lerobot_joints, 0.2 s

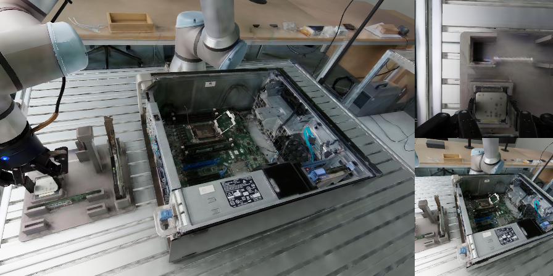R joints 29 -64 101 -129 -88 -63, 408 -456 33, -1 1 -100, -2 100 1, 48. Camera 724 -274 501, -57 35 -74, 35 92 17
{"j1.pos": 28.8, "j2.pos": -63.6, "j3.pos": 101.4, "j4.pos": -128.8, "j5.pos": -88.5, "j6.pos": -63.2, "grip.pos": 54}

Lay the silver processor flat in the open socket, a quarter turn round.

{"j1.pos": 28.7, "j2.pos": -63.5, "j3.pos": 101.5, "j4.pos": -129.1, "j5.pos": -88.5, "j6.pos": -63.3, "grip.pos": 55}
